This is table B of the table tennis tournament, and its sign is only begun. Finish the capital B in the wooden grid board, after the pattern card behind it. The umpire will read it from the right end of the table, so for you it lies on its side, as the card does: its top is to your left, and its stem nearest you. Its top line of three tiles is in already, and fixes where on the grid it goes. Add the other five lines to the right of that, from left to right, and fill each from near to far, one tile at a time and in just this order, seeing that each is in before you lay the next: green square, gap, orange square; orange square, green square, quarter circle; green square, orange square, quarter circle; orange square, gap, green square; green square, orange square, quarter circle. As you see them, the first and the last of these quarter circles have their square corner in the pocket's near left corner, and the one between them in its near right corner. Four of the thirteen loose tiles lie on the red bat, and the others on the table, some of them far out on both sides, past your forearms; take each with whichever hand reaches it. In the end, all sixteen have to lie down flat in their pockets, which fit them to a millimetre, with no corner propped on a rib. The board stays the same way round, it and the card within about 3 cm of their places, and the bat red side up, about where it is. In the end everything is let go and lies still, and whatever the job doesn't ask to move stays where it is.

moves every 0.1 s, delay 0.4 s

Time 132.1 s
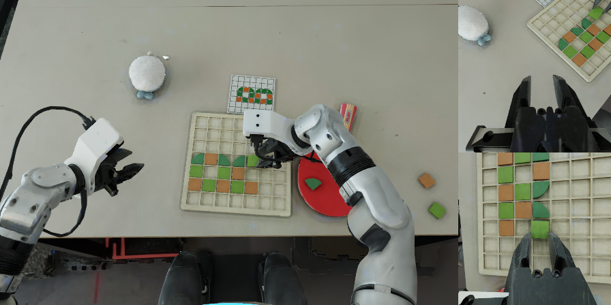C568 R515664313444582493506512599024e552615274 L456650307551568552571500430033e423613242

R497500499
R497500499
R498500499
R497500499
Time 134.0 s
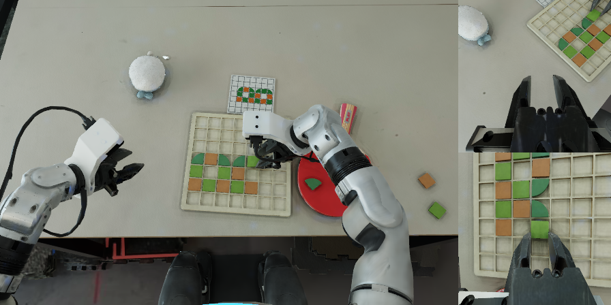C568 R515666313444583493505512599024e550615274 L456650307551568552571500430033e423613242

R495500503
R496500503
R498500502
hold
hold
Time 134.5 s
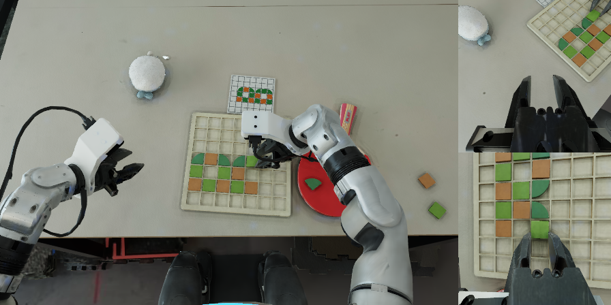C568 R514666313444583493505512599024e550615274 L456650307551568552571500430033e423613242

R499500501501500500514
R499499501501500500510
R499499500500500500506
hold
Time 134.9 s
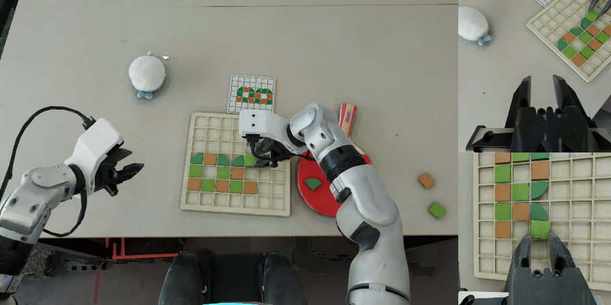C568 R513666313444583492505513599024e548615275 L456650307551568552571500430033e423613242

hold
R502499502
R502499502
R502499502
